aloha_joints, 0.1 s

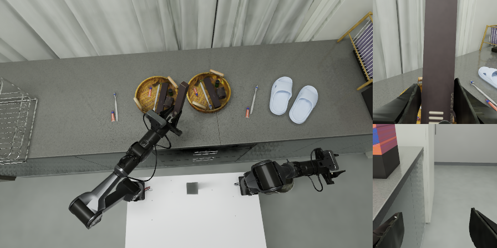R joints -78 77 -20 11 -44 -3, 52 -640 121, 9 -99 -11, -100 -9 0, 59. L joints -42 62 -47 -1 -8 -4, 284 40 270, 75 -66 -5, -66 -75 0, 27. Camera -43 -8 1017, 33 2 -94, -5 -100 -3
[-0.734, 1.083, -0.817, -0.022, -0.140, -0.070, 0.27, -1.363, 1.342, -0.353, 0.193, -0.772, -0.047, 0.59]

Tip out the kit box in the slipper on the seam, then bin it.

[-0.791, 1.058, -0.725, -0.033, -0.237, -0.065, 0.25, -1.363, 1.342, -0.353, 0.193, -0.772, -0.047, 0.60]
